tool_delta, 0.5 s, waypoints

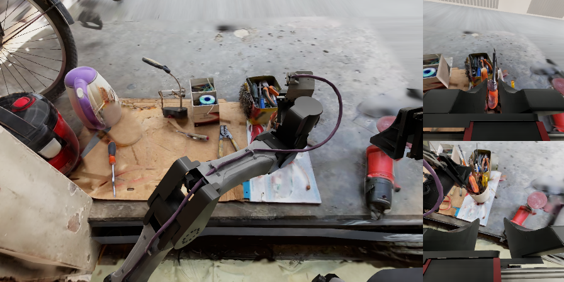R 380 405 308, -23 51 83, 97 3 24, 59. L 222 476 494, 19 5 98, 98 -13 -18, 26. Camera 700, -2 80 59, 100 2 0

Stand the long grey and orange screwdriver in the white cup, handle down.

R500500500500500500501 L540475445497492512547
